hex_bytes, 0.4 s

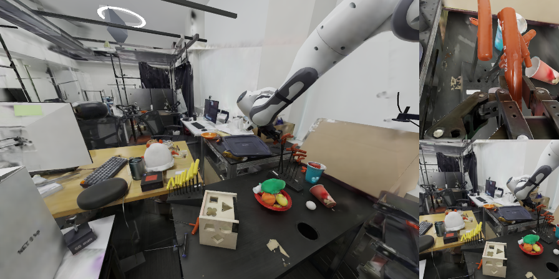R 392 264 703, 71 69 16, 37 -17 -92, 19. Camera 564, 0 35 94, 100 -1 0

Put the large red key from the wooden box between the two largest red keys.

7BC7E881B800800800FFF
